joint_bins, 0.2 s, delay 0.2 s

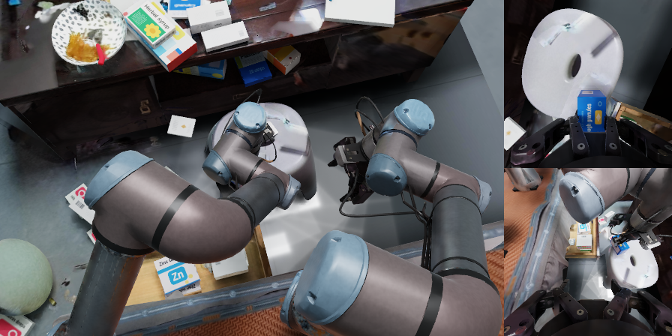R joints 51 -90 133 -115 -75 50, 362 -287 512, -7 38 -92, 100 0 -7, 88. L joints 44 -43 99 -141 -88 -155, 522 -83 318, -4 10 -99, -94 -34 0, 45. Camera 67 2 1695, 31 -8 -95, -24 -97 0

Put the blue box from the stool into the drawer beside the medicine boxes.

128 128 128 128 128 128 255 132 106 147 130 128 132 131
